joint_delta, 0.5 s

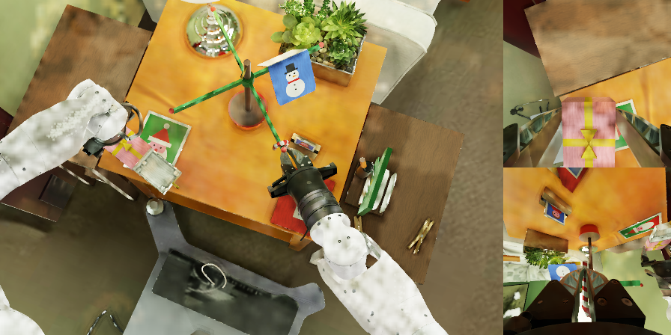R joints -19 -40 -21 -98 -103 2 11, 524 -13 207, 61 62 -50, -69 72 4, 8. L joints 38 -33 -14 -79 -155 -10 70, 426 388 82, 5 19 -98, 96 -26 0, 72. Camera 224 -60 1336, 20 9 -98, 39 -92 0

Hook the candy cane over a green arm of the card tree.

R493479507529518505482492 L500500500500500500500459
